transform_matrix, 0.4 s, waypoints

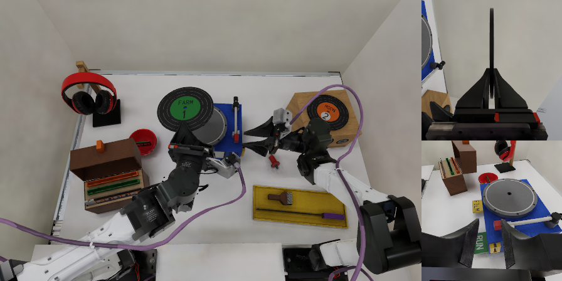R 347 -78 204, 22 97 -4, 97 -22 0, 36. L 309 98 347, 97 -21 -12, 14 13 98, 5. Camera 35 49 887, 41 -2 -91, -1 -100 2
right matrix: 0.008 0.975 0.223 0.347 0.034 -0.223 0.974 -0.078 0.999 0.000 -0.035 0.204; gripper: 0.036
left matrix: 0.190 0.144 0.971 0.309 0.970 0.128 -0.209 0.098 -0.154 0.981 -0.115 0.347; gripper: 0.005

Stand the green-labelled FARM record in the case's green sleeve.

right matrix: 0.011 0.973 0.229 0.346 0.034 -0.229 0.973 -0.079 0.999 -0.002 -0.036 0.204
left matrix: 0.156 0.340 0.928 0.256 0.963 0.155 -0.219 0.189 -0.218 0.928 -0.303 0.398; gripper: 0.000
